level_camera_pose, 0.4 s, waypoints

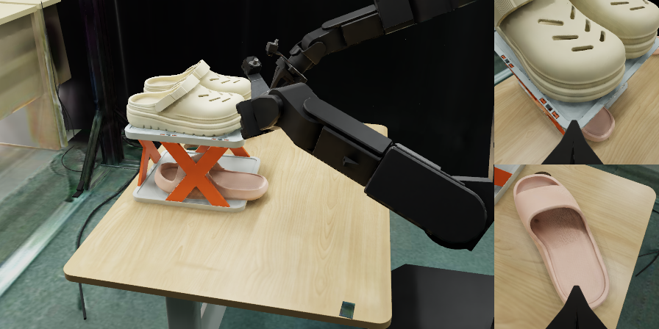R 73 545 1419, -66 74 -14, -21 0 98, 0. L -6 435 959, -47 54 70, 83 0 56, 0. Camera 653, 0 48 88, 100 0 0
R518636605434574486479500598000 L499609490453554570583500556000

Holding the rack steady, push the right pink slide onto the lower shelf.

R512656604435575488483501598000
